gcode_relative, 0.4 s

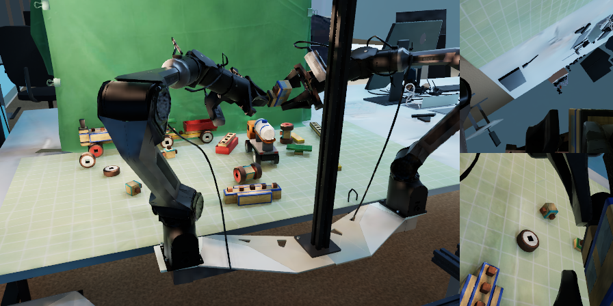R 163 -18 287, 26 88 -39, 82 1 57, 52. L 161 47 287, 30 -85 -42, 83 1 56, 17. Camera -689 424 499, 88 -31 -36, -33 -94 0

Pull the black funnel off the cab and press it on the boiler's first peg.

T1 G91 G1 X0.1 Y0.2 Z-0.6 A0.0 B0.1 C0.0 S18.5
T2 G91 G1 X0.0 Y0.0 Z0.0 A-0.1 B0.3 C0.2 S2.4
